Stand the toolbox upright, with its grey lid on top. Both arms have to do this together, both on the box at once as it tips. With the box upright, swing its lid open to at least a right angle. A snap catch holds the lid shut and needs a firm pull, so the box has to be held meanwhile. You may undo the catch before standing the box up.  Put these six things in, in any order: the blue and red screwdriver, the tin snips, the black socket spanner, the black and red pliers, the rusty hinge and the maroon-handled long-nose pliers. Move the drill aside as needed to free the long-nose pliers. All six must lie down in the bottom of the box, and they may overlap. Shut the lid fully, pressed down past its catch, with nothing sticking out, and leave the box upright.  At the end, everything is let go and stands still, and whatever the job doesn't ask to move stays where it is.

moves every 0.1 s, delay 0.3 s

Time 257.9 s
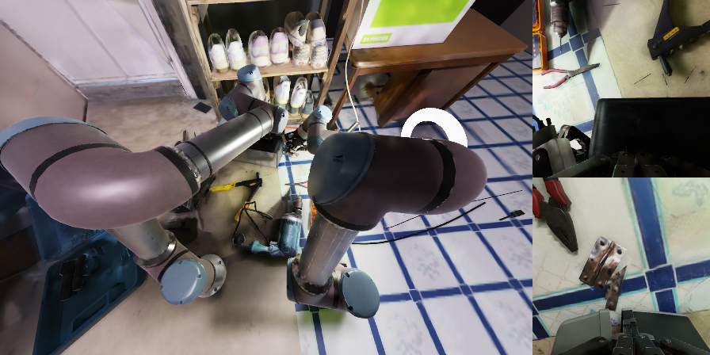C562 R522679385460591512480504402000 L501647376524597495407525526000

R500490492475514501500 L500482500507526498500
R500490491474515501500 L500482500507527498500
R500489491473515501500 L500482500507528498500
R500489491473515501500 L500482500507528498500
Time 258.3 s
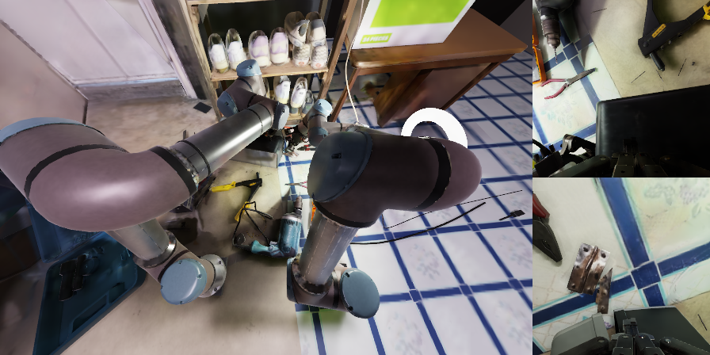C562 R522677384460592500471488405000 L501643376524597494412524541000

R500489491473515501500 L500482501507528498500
R500489491473515501500 L500482501507528498500
R500489491473516501500 L501482501507528498500
R500491494479512500500 L501485501506522499500
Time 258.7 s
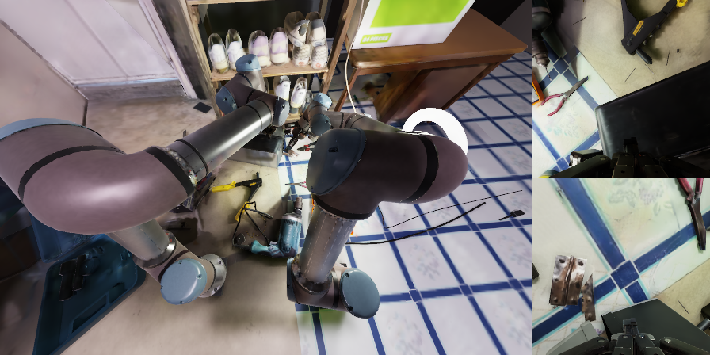C562 R522675382458590485460468414000 L501640376524597494424522561000

R500494496486508500500 L500489500504515499500
R500496498492505500500 L500492500503509500500
R500498499496503500500 L500495500502504500500
L500496500
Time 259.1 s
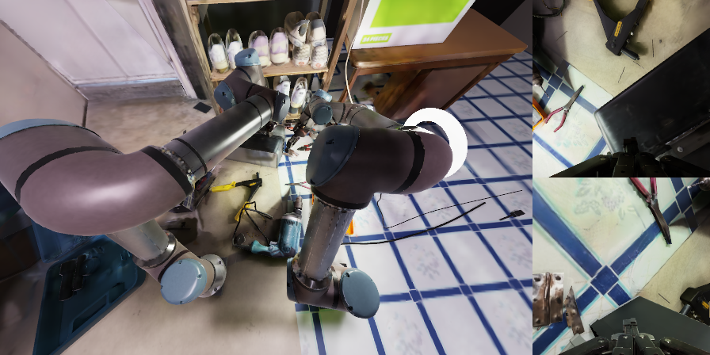C562 R522673379455585472451451428000 L501636376524597494439520577000

L501497500
L501497500
hold
hold
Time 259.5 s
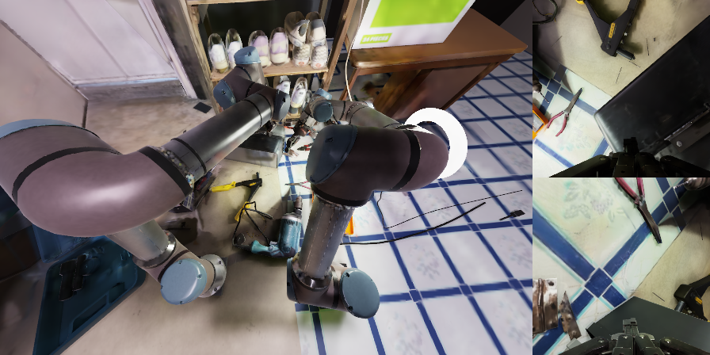C562 R522672379454584469449447432000 L501635376524597495443519580000

hold
hold
hold
L499501501
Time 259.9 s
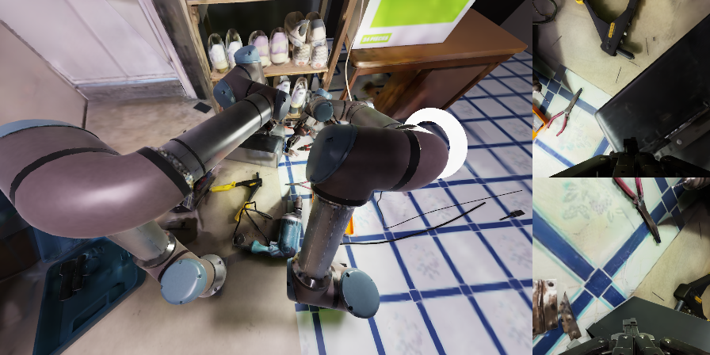C562 R522672379454583469448447433000 L501635376524597495444518581000

L496501503499502500500
L492501506499504499500
L486502510498507499500
L481503514498510499500
L475503518498513498500
L470504521497515498500
L464504524497517496500
L458504526497519495500
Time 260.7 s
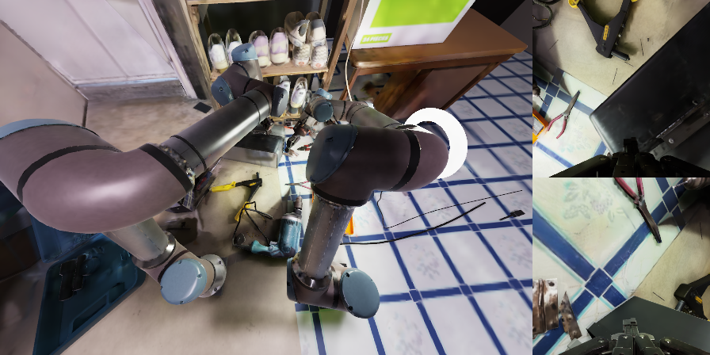C562 R522672379454583469448447433000 L499634378524597493448519583000

L453504528497521494500
L448504529497522493500
L443504529497523491500
L439504529497524489500
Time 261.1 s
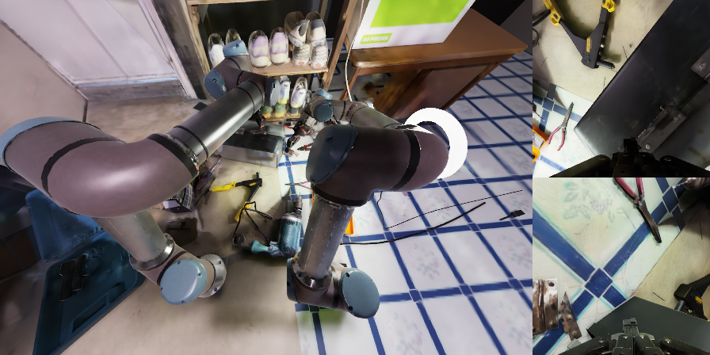C562 R522672379454583469448447433000 L491635384526596488460522589000

L435504528498525488500
L432504527499525486500
L430504525500525485500
L428504523500524484500
